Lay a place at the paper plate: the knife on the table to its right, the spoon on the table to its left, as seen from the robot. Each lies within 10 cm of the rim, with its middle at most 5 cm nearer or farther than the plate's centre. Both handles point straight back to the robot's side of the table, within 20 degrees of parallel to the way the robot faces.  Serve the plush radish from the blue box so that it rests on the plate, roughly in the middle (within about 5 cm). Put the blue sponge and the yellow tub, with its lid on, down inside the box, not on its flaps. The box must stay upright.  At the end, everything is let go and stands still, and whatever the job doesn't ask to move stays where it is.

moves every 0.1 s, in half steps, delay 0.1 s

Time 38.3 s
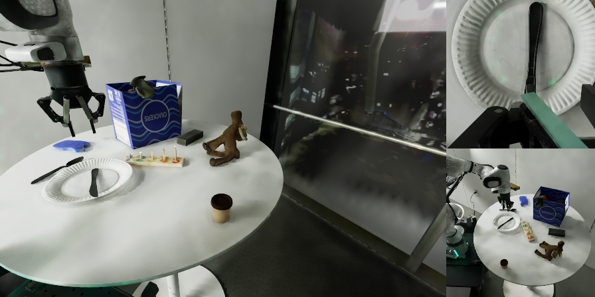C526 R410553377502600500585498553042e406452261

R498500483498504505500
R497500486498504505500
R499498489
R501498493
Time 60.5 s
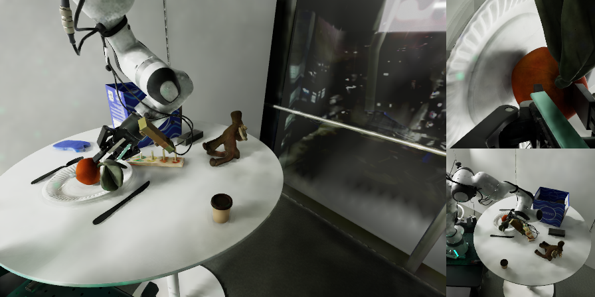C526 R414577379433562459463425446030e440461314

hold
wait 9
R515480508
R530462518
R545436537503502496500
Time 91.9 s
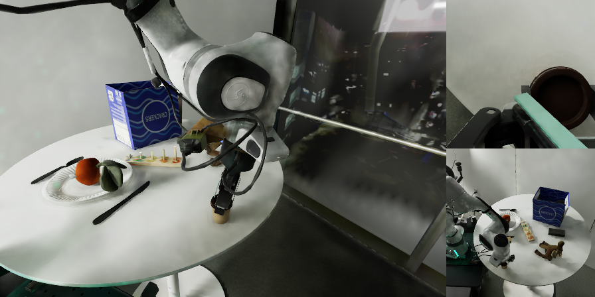C526 R503582344480598503520501598051e438450280

R513420495
R517400493
R515414490
R510438485
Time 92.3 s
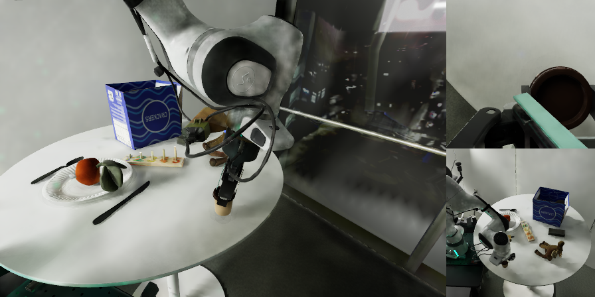C526 R504575345480598505519499598051e437450277

R505462484496502500490
R502476483493502499490
R502480483493502499490
R502480483493502499490
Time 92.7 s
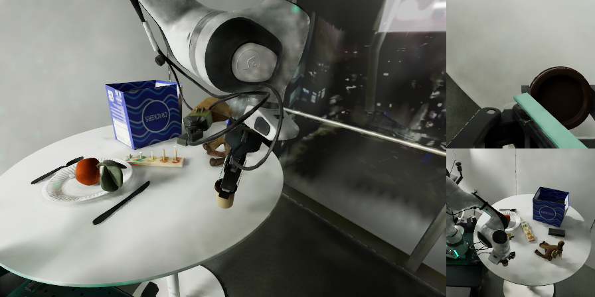C526 R505571345480598506518498598051e436450275

R502480487495502498490
R503482494
R501488497
R498496501
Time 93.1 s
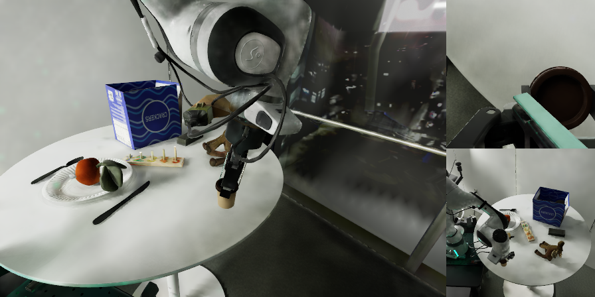C526 R505569343480598503519500598051e435450273

hold
R500504500
R500504500
R500504500
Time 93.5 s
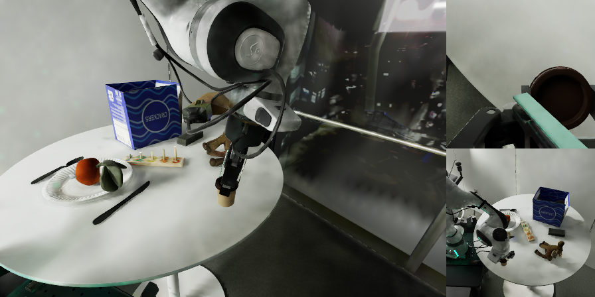C526 R505568343480598503519501598051e435450273

R500504500
R500504500
R500504500
R500504500
R500504500
R486492521501506502490
R472480542501510502490
R446456581502518504490
R425434614506524506490
R408414639510530506490
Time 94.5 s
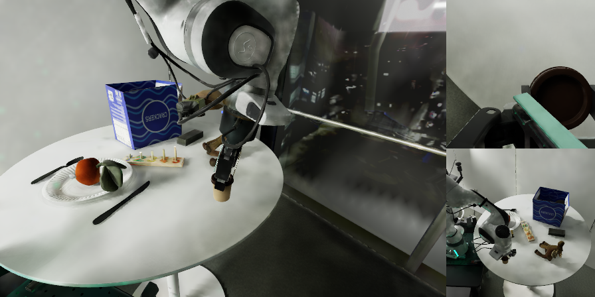C526 R501566349481598503525502597051e434450273

R400406648511532508490
R397404647511534508490
R399404646511534508490
R399406646511536508490
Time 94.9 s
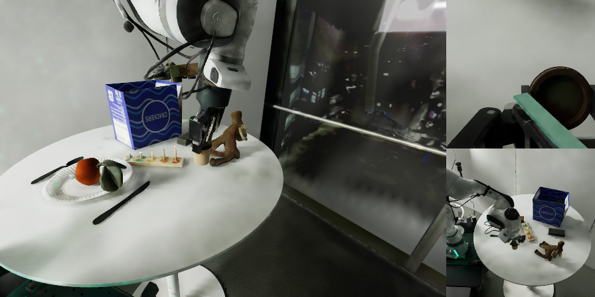C526 R487554370481598509539499592051e431449274

R399406646511536508490
R401408645511536508490
R402408649511534508490
R405412654511534508490
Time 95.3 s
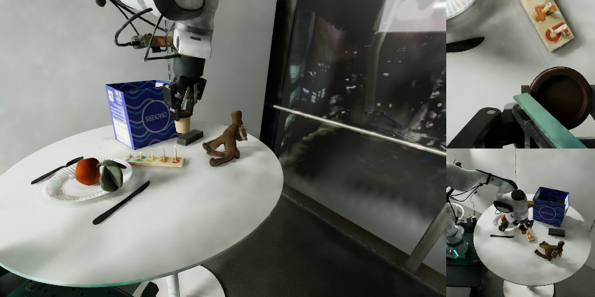C526 R472541390482597517555496584051e429449276

R407416658509534509490
R408420664509536509490
R407422667511534508490
R406430672511532508490
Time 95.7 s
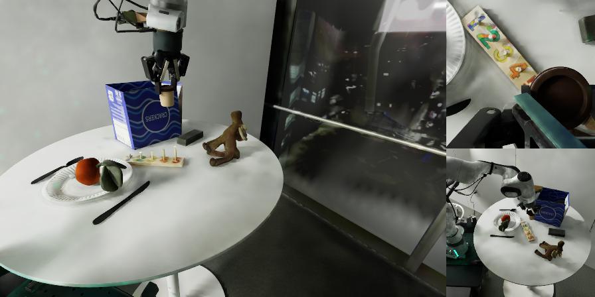C526 R457528410485596523568493573051e428450282

R405436675510530506490
R407448678509526504490
R407456683508524502490
R405470688505520502490
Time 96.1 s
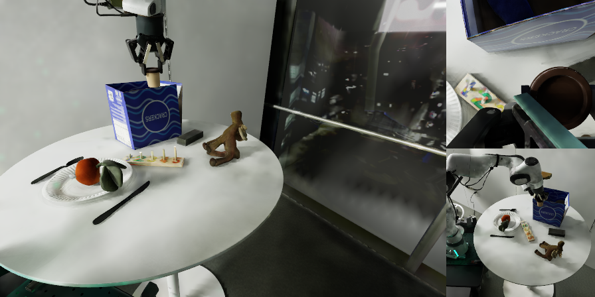C526 R441519432486595529578493562051e428452295

R404480691505516502490
R402494687503512501490
R404504682501508502490
R420508656
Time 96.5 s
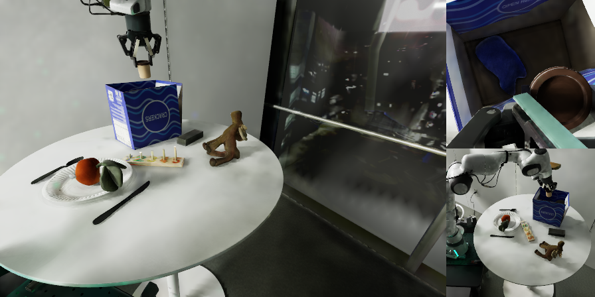C526 R426516455489594531582491556051e428460313

R436508631
R462504590
R479496559
R487490536
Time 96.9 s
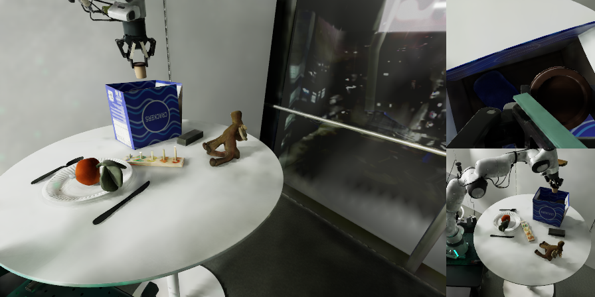C526 R418519471489594531583492555051e426471330

R489486522
R488488515
R488492511
R489496510
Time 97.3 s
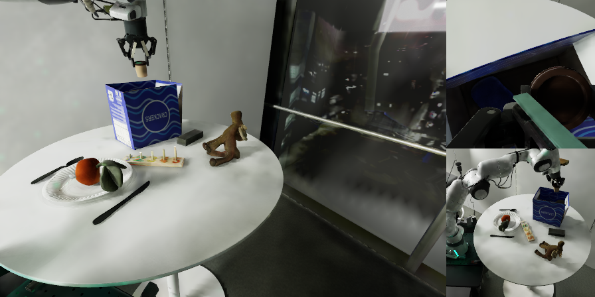C526 R417517473488594532584492554051e426474333

R492502506
R497502504
hold
hold
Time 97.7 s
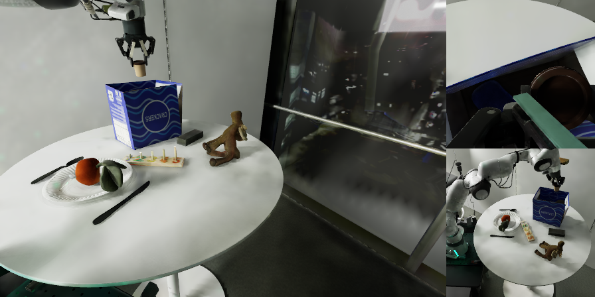C526 R416517474488594532583492555051e425475334

hold
hold
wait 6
R496528497496498500490
R494556497491498500490
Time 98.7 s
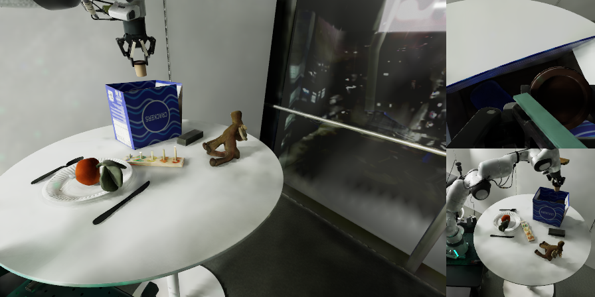C526 R416517474489594532583492554051e425476334

R494604497484498499490
R495640498478498498490
R498664501477498499490
R500670504479498500490
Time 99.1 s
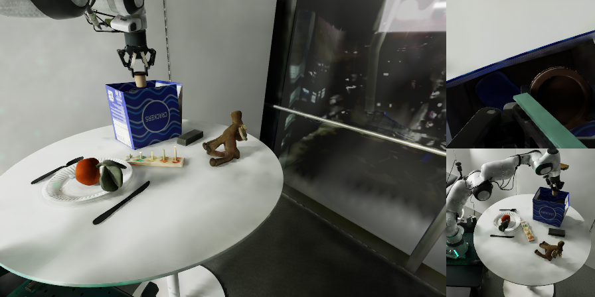C526 R415531473489597524583496556051e425479337

R503666505486500499490
R501660506490500498490
R502646508
R501634506
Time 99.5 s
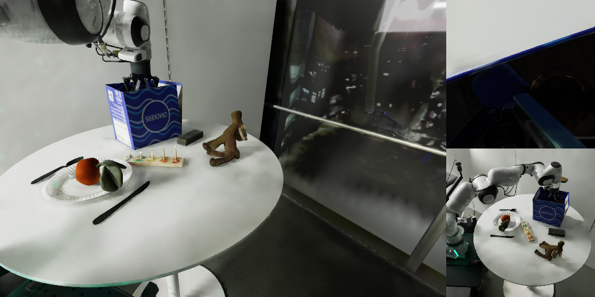C526 R415557473489598514583502555051e425487343

R501606506
R502584504
R501548502
R501524502504496500490
